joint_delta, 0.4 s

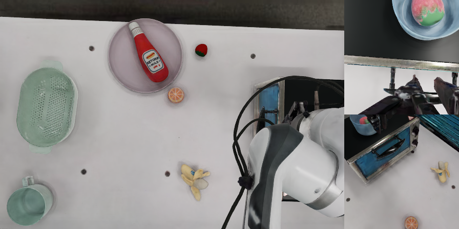R joints -13 5 -17 -119 -3 127 59, 494 -307 283, -1 -12 -99, -100 -5 1, 19. Camera 499 29 1055, 4 -3 -100, 2 -100 3

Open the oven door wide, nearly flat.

R517504508420456596591501
